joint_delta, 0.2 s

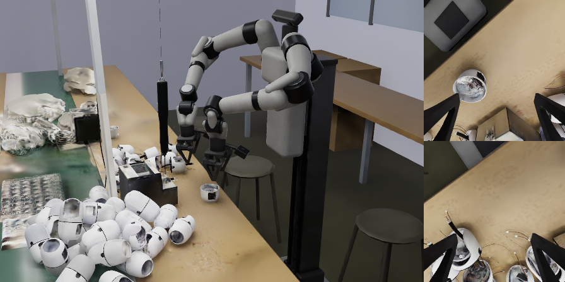R joints -64 44 -84 -104 -22 -1 -67, 355 -89 113, -10 -1 -99, 55 84 -6, 89. L joints -53 56 -65 -112 -89 -73 -26, 338 170 141, 0 1 -100, 64 77 1, 89. Camera 930 1692 857, -33 -88 -34, -94 35 0

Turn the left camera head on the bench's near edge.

R478487479498453494475501 L512486506490447487534499
